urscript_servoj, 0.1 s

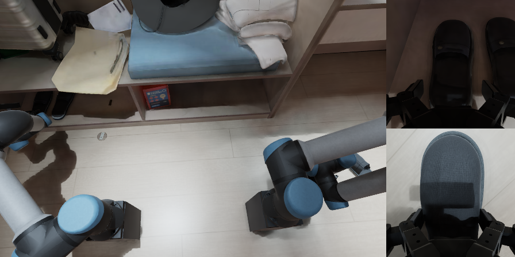R joints -263 -27 139 -206 -87 -38, 188 -676 -6, 6 -6 -100, -71 -71 0, 76. L joints -140 -13 66 -181 -116 30, 646 925 74, 70 2 -71, 2 -100 0, 85. Camera -108 -2 1175, 46 -2 -89, -6 -100 -1
servoj([-4.5969, -0.4646, 2.4260, -3.5976, -1.5177, -0.6661]) # right
rq_move(27) # right
servoj([-2.4445, -0.2290, 1.1540, -3.1579, -2.0283, 0.5155]) # left
rq_move(1) # left

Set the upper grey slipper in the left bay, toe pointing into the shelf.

servoj([-4.5965, -0.5202, 2.4549, -3.5778, -1.5184, -0.6657]) # right
rq_move(146) # right
